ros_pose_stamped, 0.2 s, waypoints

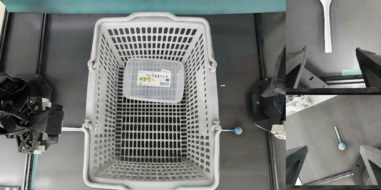R -72 -255 326, 5 35 -93, 93 -37 -9, 65. L -114 295 135, -3 -18 -98, -100 1 3, 65. Camera -161 -7 795, 24 4 -97, 3 -100 -3
right_pose: {position: {x: -0.0719, y: -0.2548, z: 0.3259}, orientation: {x: -0.818, y: -0.547, z: -0.119, w: 0.137}}
right_gripper: {position: 0.0654}
left_pose: {position: {x: -0.1136, y: 0.2954, z: 0.1347}, orientation: {x: 0.703, y: -0.705, z: 0.053, w: 0.073}}
left_gripper: {position: 0.0653}

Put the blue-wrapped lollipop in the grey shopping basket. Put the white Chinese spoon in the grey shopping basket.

right_pose: {position: {x: -0.0846, y: -0.2829, z: 0.2999}, orientation: {x: -0.777, y: -0.605, z: -0.131, w: 0.113}}
right_gripper: {position: 0.0660}
left_pose: {position: {x: -0.1109, y: 0.2937, z: 0.1119}, orientation: {x: 0.707, y: -0.704, z: 0.051, w: 0.052}}
left_gripper: {position: 0.0656}
